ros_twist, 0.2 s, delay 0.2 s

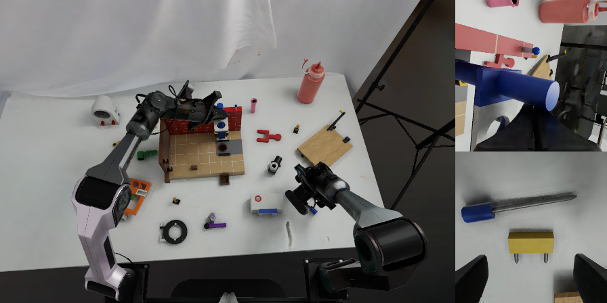R 258 -289 59, 14 -22 -97, 83 55 0, 73. L 454 0 224, 24 -78 -58, 17 -55 82, 0. Camera -7 -10 940, 42 0 -91, -3 -100 -1

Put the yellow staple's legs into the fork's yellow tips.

right_twist: {linear: {x: 0.007, y: -0.009, z: -0.067}, angular: {x: 0.00, y: 0.00, z: 0.00}}
right_gripper: {position: 0.073}
left_twist: {linear: {x: 0.000, y: 0.000, z: 0.000}, angular: {x: 0.00, y: 0.00, z: 0.00}}
left_gripper: {position: 0.000}
